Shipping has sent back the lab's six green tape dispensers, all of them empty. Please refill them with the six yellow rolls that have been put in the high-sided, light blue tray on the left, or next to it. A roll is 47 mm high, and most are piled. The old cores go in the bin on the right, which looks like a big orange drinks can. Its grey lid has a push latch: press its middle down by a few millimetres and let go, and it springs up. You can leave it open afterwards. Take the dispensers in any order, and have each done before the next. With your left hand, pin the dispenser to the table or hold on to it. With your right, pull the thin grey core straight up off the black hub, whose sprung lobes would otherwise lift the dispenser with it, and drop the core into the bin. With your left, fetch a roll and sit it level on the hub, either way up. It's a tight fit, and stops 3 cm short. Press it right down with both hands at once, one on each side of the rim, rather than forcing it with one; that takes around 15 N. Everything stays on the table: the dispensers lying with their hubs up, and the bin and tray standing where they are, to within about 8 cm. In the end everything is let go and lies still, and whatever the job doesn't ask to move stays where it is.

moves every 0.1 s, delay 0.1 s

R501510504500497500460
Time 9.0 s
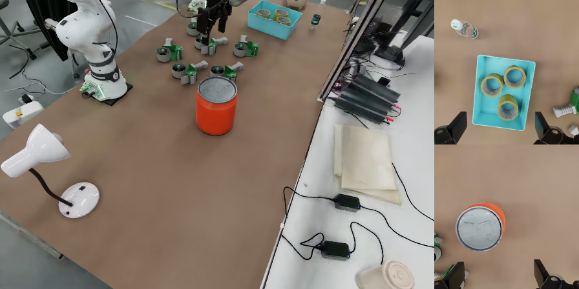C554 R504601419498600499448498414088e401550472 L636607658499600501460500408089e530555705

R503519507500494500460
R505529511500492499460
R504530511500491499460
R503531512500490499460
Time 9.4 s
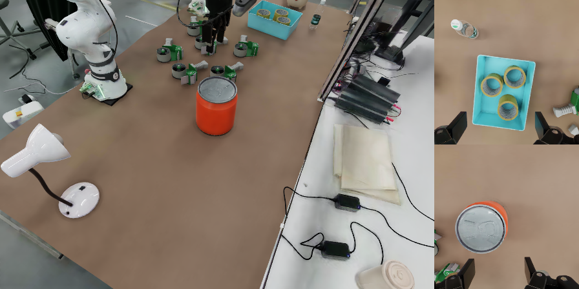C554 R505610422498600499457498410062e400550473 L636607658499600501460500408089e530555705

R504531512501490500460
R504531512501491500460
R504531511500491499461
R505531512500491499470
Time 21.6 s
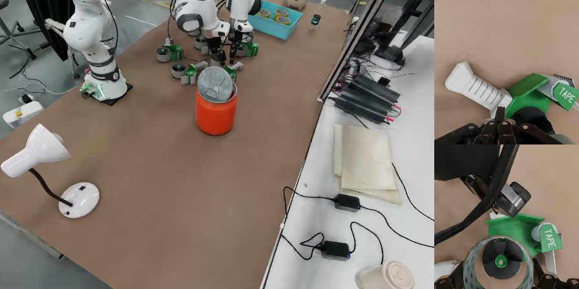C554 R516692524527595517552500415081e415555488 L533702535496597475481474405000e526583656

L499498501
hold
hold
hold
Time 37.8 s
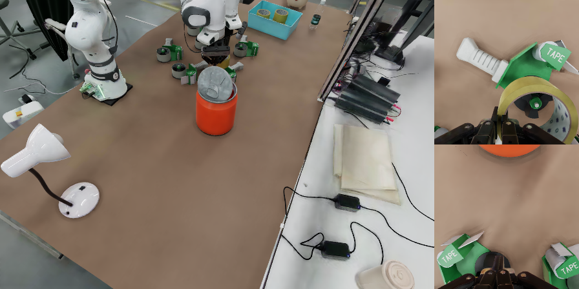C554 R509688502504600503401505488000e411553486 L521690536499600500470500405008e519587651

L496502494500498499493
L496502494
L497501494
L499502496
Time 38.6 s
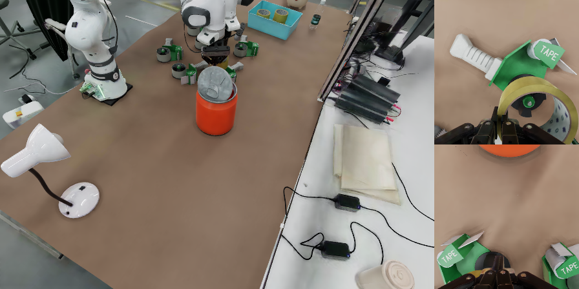C554 R509688502504600503401505488000e411553486 L519690533500600500471500404008e517589649

hold
hold
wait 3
L496509500
L493518500
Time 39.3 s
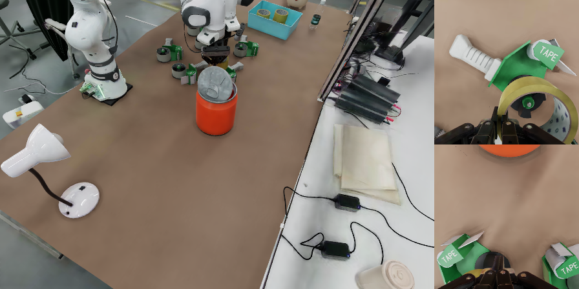C554 R509688502504600503401505488000e411553486 L519691533500600500472500404008e517590648

L494523499
L498520499
L501514500
L500512500
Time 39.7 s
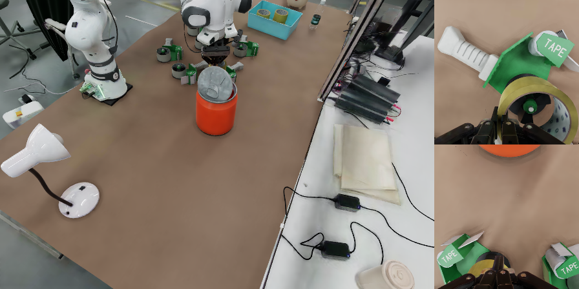C554 R509688502504600503401505488000e411553486 L517699533500600500472500404008e517593647

L500507500
hold
L499500500500500501517
L499500500500500501517
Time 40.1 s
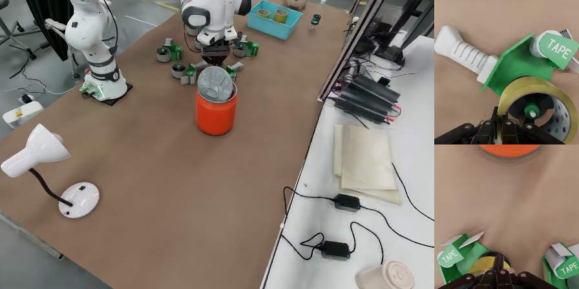C554 R509688502504600503401505488000e411553486 L517701533501600500472500404008e517594646

L499492500500500501516
L500483500500500500506
L500479501495500502500
L499481501490500504500
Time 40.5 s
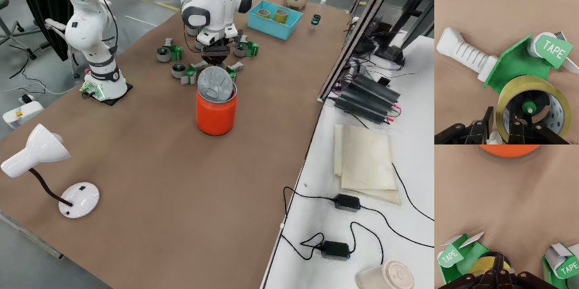C554 R509688502504600503401505488000e411553486 L517697532500600498472498404025e517591648

R502503509 L500493503485500505476
R505507517 L500499503484500505476
R507510523 L497501502484500505480
R508511521 L498499502485501505490
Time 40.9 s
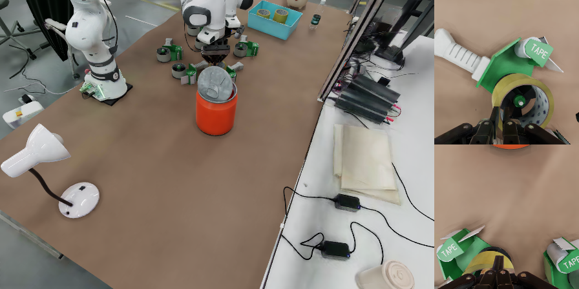C554 R509690507504600503401505488000e412554487 L517693532494597477473477407006e521582655

R507507515 L499498502489501504500
R506505512 L499499502492500503500
R504506505 L498502501496500501500
R502509502 L499506501
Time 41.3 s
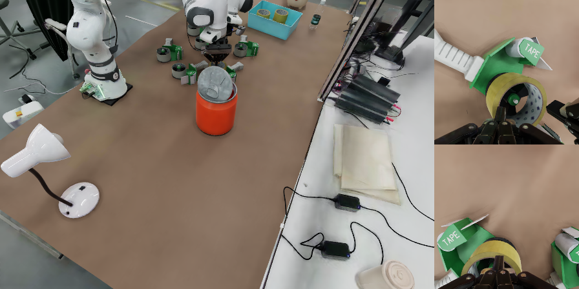C554 R511693513504600503401505488000e416556488 L517693532489592463474462411000e525579659

R501511500 L500509501
R501512500 L501511499
R501513500 L500513499
R501514500 L500515500
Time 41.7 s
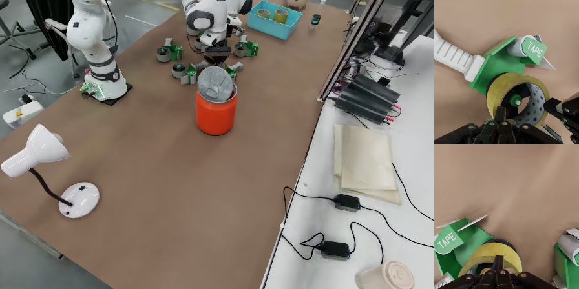C554 R511696513504600503401505488000e419557488 L516696532489592463474461412000e525579658

R501512500 L500511500
R502508500 L501508500
R501506500 L501508500
R501509500 L501510500
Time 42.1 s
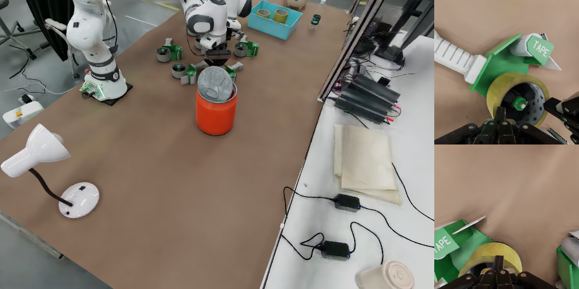C554 R511700513504600503401505488000e421558489 L516700532489592463474461412000e525581657

R501509500 L501509500
R501506500 L500507500
R501504500 L500506501
R500504500 L500506502
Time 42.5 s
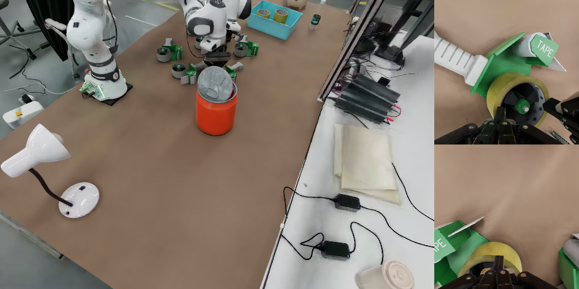C554 R511702513504600503401504488000e422559489 L516702532489592463474461412000e525583656

R499505500 L500506503
R498505499 L500506503
R499504499 L500506503
R499504500 L500506504
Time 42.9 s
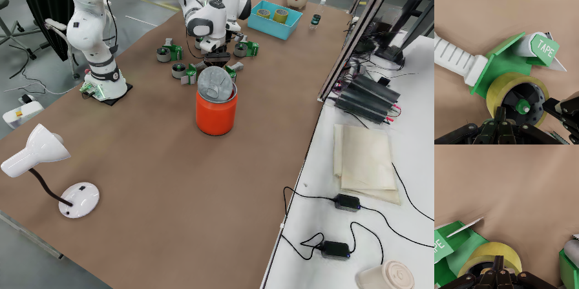C554 R511703513505600503401505488000e423559489 L516702532489592462474461412000e525583656

R499504500 L500506504
R499504500 L500506504
R499504500 L500506504
R499503500 L500506504
R499503500 L500506504
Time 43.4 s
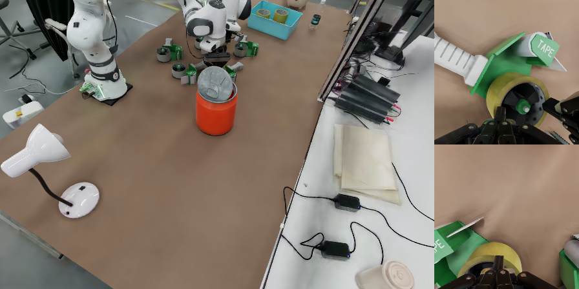C554 R511703513505600503401505488000e422559489 L516702532489592462474460412000e525582656

R499503500 L500506504
R499503500 L500506504
R499503500 L500506504
R499503500 L500506504
R499503500 L500506504
R499503500 L500506504
R498493500 L500498504
R498482500 L500489504
R487477502499501501514 L492485503500501501500
R476479505499503501510 L484484501498502502500
R467492508500503501540 L477493502497503502500
R467498507500503500540 L477496501497503501500
